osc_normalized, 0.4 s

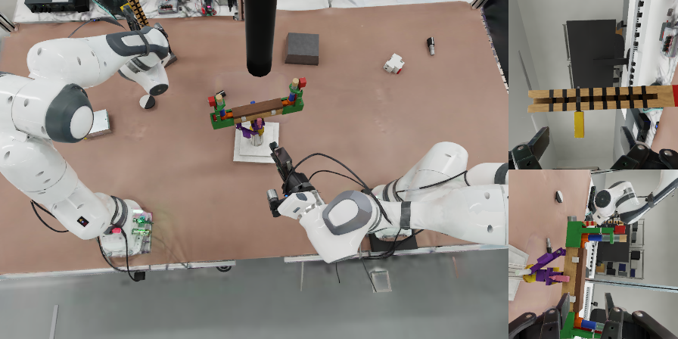R 115 -64 386, 90 36 -25, 21 14 97, 44. L 703 426 316, 94 34 -2, -3 1 -100, 84. Camera -177 11 1164, 29 -1 -96, -6 -100 0

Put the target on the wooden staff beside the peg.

[0.000, 0.000, 0.000, 0.000, 0.000, 0.000, -0.05, -0.299, 0.039, -0.387, 0.151, 0.600, -0.067, -0.99]
